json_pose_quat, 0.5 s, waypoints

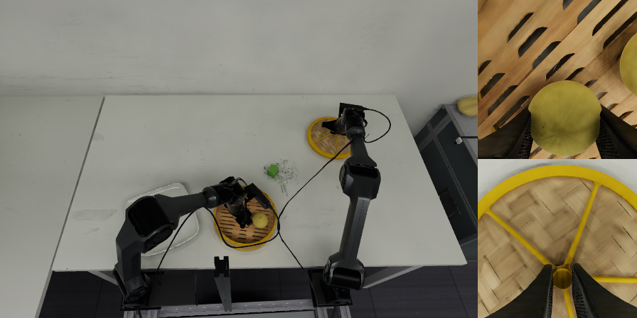R 579 -421 56, 43 -9 -90, -19 -98 1, 14. L 226 -10 44, 8 -9 -99, -81 -59 -1, 44. Camera -146 12 987, 54 -2 -84, -2 -100 1
{"right": {"position": [0.579, -0.421, 0.056], "rotation": [0.026, 0.969, -0.093, 0.226], "gripper": 0.014}, "left": {"position": [0.226, -0.010, 0.044], "rotation": [0.021, 0.890, -0.453, 0.053], "gripper": 0.044}}

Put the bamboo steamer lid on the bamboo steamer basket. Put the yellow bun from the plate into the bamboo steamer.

{"right": {"position": [0.579, -0.420, 0.059], "rotation": [0.026, 0.969, -0.094, 0.225], "gripper": 0.000}, "left": {"position": [0.225, -0.009, 0.045], "rotation": [0.019, 0.890, -0.453, 0.048], "gripper": 0.042}}
